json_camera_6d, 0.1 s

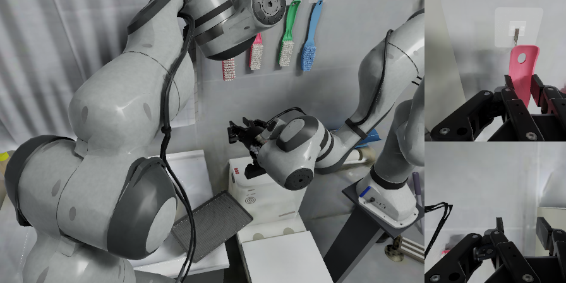R 85 -61 960, -34 -43 83, -93 27 -24, 42. L 37 -347 838, -18 -31 93, 98 -15 14, 25. Camera 966, 0 -71 -71
{"right": {"position": [0.085, -0.061, 0.960], "rotation": [0.122, 0.860, 0.496, -0.933, 0.270, -0.239], "gripper": 0.042}, "left": {"position": [0.037, -0.347, 0.838], "rotation": [-0.097, -0.937, -0.335, 0.978, -0.152, 0.140], "gripper": 0.025}}

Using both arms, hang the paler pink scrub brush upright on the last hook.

{"right": {"position": [0.084, -0.024, 0.982], "rotation": [0.214, 0.926, 0.312, -0.905, 0.308, -0.295], "gripper": 0.040}, "left": {"position": [0.035, -0.354, 0.844], "rotation": [-0.105, -0.959, -0.265, 0.980, -0.144, 0.135], "gripper": 0.000}}
